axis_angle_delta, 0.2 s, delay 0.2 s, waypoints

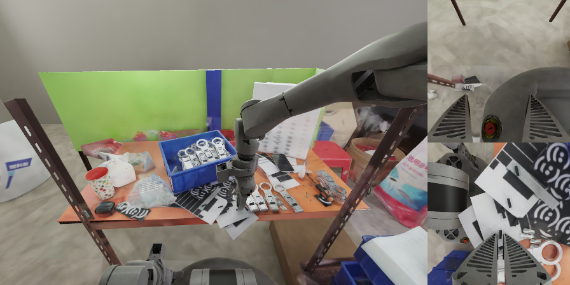R 342 -74 26, 0 0 -100, 100 9 0, 11. L 215 224 -228, 41 0 -91, 0 -100 0, 119. Base. Camera -121 24 587, 86 1 -50, 0 -100 -1

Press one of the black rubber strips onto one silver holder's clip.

right position: -0.1 -0.1 -0.7; rotation: -0.99 -0.16 -0.03 0.4; gripper: 1.1
left position: 0.0 0.0 0.0; gripper: 11.9
base: 0.0 0.0 0.0
